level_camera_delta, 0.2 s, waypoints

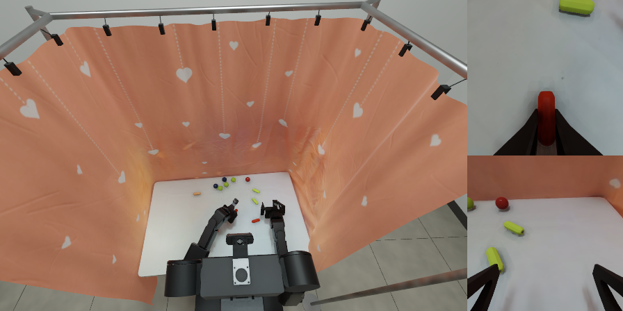R 226 1187 566, -6 38 92, 100 2 6, 99. L -5 1221 522, 41 80 43, 75 -2 -67, 17. Camera 1252, 0 78 63, 100 1 0

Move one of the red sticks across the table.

R498501499 L500505503501501502485
